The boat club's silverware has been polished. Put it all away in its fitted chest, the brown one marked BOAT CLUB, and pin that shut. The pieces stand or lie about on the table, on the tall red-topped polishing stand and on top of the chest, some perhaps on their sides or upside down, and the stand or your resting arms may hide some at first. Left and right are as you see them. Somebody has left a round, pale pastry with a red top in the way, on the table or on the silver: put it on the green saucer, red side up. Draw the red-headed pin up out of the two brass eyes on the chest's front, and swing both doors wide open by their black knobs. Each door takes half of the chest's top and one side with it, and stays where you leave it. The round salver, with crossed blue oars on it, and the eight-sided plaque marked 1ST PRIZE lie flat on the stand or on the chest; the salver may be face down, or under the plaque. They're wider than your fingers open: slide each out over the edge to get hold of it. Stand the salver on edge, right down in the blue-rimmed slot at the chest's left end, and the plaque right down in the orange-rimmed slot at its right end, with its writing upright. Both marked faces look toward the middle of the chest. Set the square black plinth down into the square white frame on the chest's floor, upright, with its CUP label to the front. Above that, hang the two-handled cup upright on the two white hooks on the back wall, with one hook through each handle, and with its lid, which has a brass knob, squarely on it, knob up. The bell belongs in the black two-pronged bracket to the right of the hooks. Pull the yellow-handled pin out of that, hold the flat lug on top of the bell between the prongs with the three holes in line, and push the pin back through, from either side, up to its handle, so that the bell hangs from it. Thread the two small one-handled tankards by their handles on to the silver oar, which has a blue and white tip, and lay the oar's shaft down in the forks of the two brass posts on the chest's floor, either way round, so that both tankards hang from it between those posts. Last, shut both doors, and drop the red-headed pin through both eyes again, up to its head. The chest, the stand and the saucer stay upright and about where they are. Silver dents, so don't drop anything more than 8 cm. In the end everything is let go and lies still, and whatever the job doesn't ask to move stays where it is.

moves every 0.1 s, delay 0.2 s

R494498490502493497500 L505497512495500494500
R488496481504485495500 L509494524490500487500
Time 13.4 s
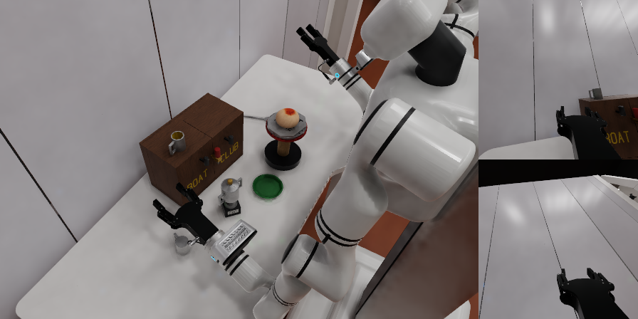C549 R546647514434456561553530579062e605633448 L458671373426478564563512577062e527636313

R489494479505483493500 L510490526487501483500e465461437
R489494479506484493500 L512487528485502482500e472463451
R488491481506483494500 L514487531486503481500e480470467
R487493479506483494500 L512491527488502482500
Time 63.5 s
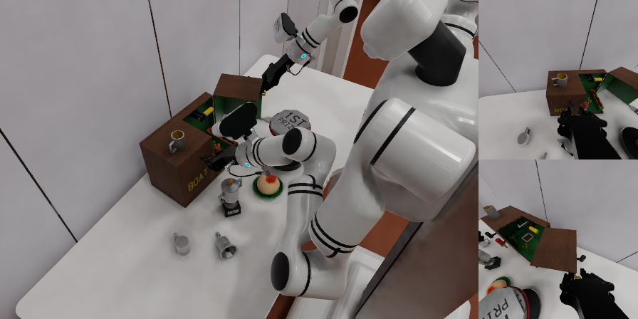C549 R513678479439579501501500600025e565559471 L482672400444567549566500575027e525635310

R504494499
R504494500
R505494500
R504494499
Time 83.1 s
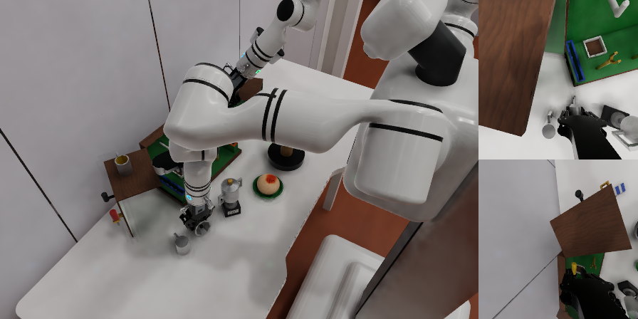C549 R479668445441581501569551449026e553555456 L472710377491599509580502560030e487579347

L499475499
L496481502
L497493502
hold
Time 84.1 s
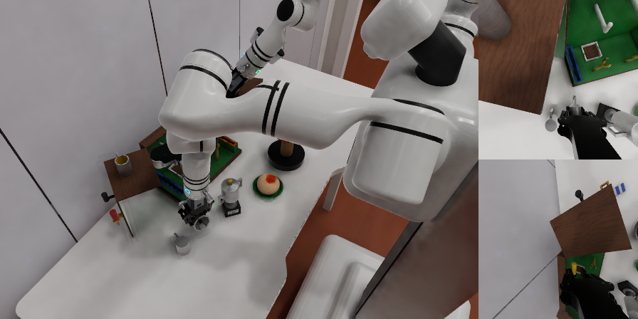C549 R479668445441581501569551449026e553555456 L474704375492599509580500559030e487573344

L515493479501498498500
L524497480
L524498489501503499500
L526501498502504501500e535498570
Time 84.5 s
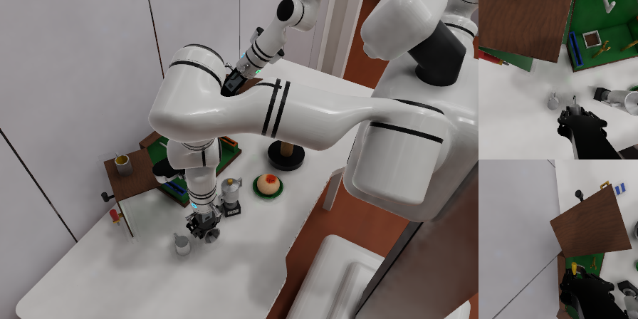C549 R479668445441581501569551449026e553555456 L482701362496600509578497563030e489568345

L531505493500501503500e549511585
L533504503501504502500
L528506501501502502500
L525507492498501503500e531521531
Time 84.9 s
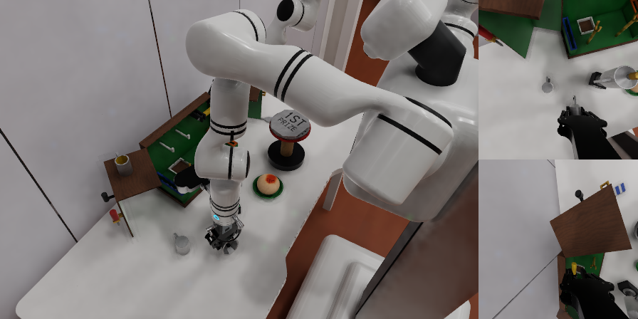C549 R479668445441581501569551449026e553555456 L493702360495599511580498560030e500569367

L524507495
L518505496499501502500
L512503496
L506507498
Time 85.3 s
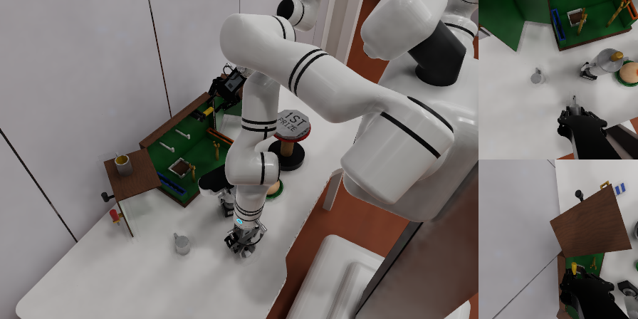C549 R479668445441581501569551449026e553555456 L502704358491599509580502561030e509575377

L502509500
L501509500
L501508500
L501508499
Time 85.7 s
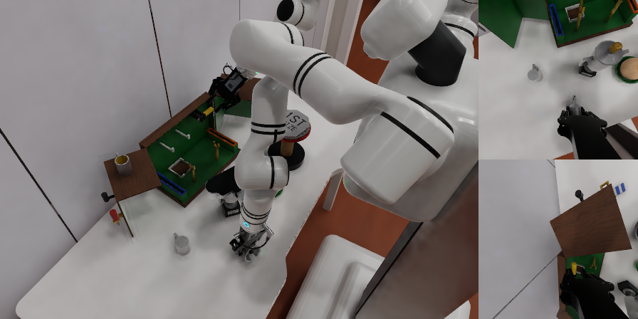C549 R479668445441581501569551449026e553555456 L503707358491599508580502560030e512579379

L501505499
L501505499
L500506500
L501504499e495502496
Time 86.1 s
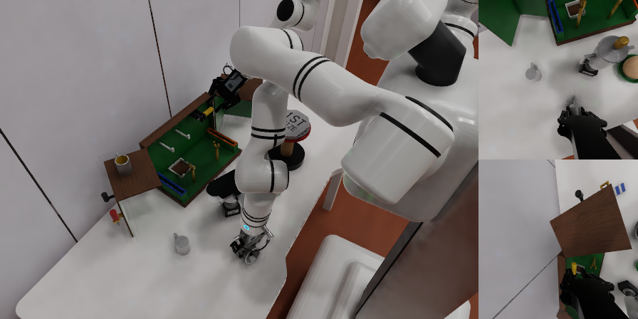C549 R479668445441581501569551449026e553555456 L503709358491599509580502560030e512581378

L501502499e495500497
hold
hold
hold
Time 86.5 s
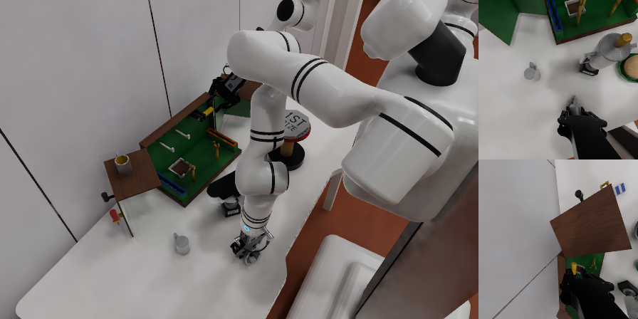C549 R479668445441581501569551449026e553555456 L503710358491599508580502560030e511582378

L499501499500500500515
L499500500500500500515
L500500500500500500511
hold
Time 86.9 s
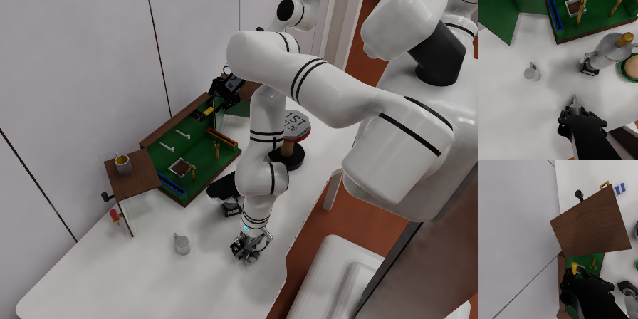C549 R479668445441581501569551449026e553555456 L503710357491599508580502560042e511582378

hold
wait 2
L502484499
L503468498
L498477502497500495507
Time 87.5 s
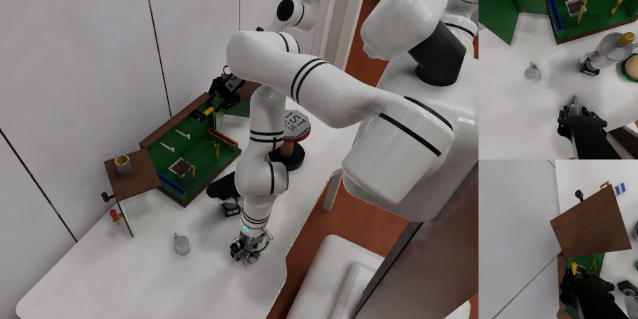C549 R479668445441581501569551449026e553555456 L504708356491599508580502560044e509579376

L495493505494500489507
L490497502492500488495
L489496497490500489492
L484496493490498490494
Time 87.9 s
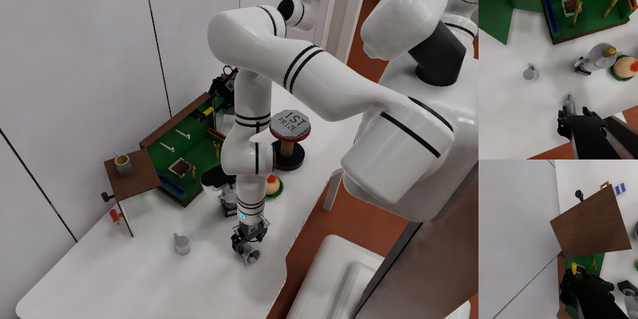C549 R479668445441581501569551449026e553555456 L507703359507600501581494558048e500570365

L486498486488496488500
L495500487488496486500
L502500493489497486500
L504500495489498485500
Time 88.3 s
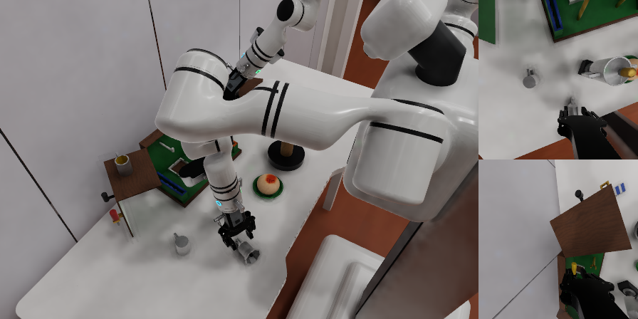C549 R479668445441581501569551449026e553555456 L500702359522597488580489559042e487576344

L504500498490499485500
L508500498494499491500
L511501498497500496500
L504500499
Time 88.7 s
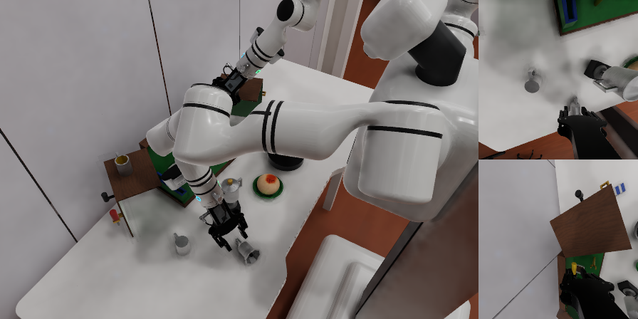C549 R479668445441581501569551449026e553555456 L500701359538590478577482562042e488588346

hold
hold
hold
L507510496499500498500
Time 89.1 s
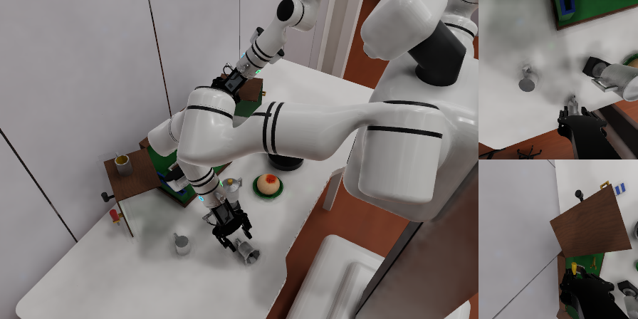C549 R479668445441581501569551449026e553555456 L501702359539589477576482562042e489591347

L512518494499500497500
L512515494
L508511497
L504512498
L503508498500500500479
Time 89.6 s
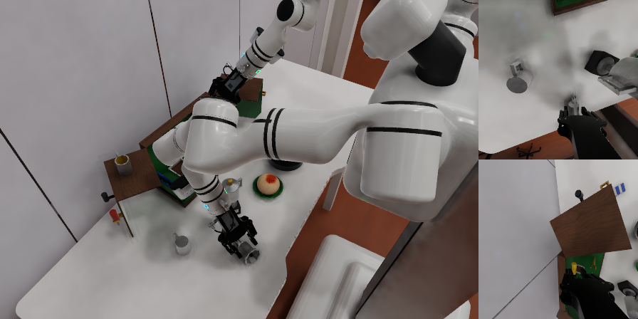C549 R479668445441581501569551449026e553555456 L504707357542588476576481562042e490595348

L501503499500500500479
L499501500500500500488
L499501500500500500492
L499501500500500500492
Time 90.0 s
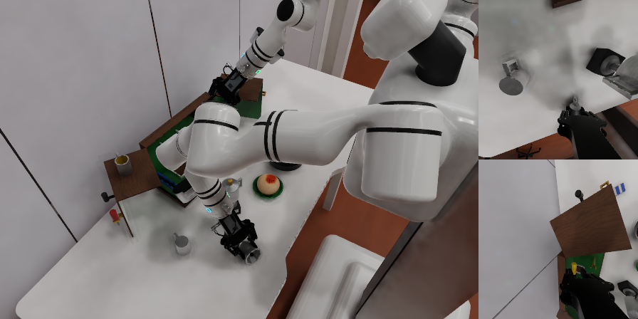C549 R479668445441581501569551449026e553555456 L506709356542588476576480562031e491596348

L499501500500500501492
L499489500
L499476500
L495481501
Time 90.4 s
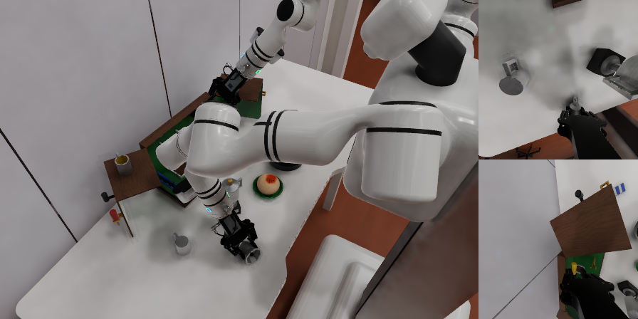C549 R479668445441581501569551449026e553555456 L507708356542587476576481562031e490595347

L494494502
hold
hold
hold
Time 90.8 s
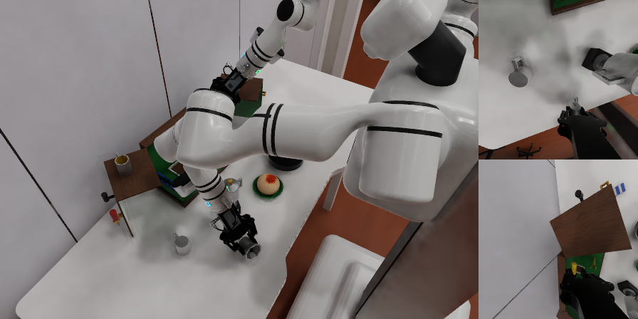C549 R479668445441581501569551449026e553555456 L505703356541588476576481562031e487586344

L500481509507499501490
L501463517515499503490
L493454522519498506490
L490454522518497507490
L492455522518497506490
L493455522518498506490
